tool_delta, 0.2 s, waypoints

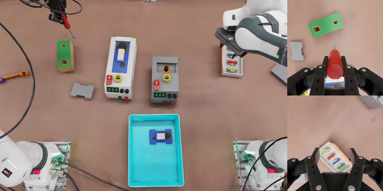R 354 773 465, 0 100 0, -65 0 76, 62. L -366 737 610, -9 99 5, 17 -3 98, 27. Camera 1054, -1 95 32, 100 1 0

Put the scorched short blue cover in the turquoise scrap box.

R501500499499500500501 L549501525500497498473
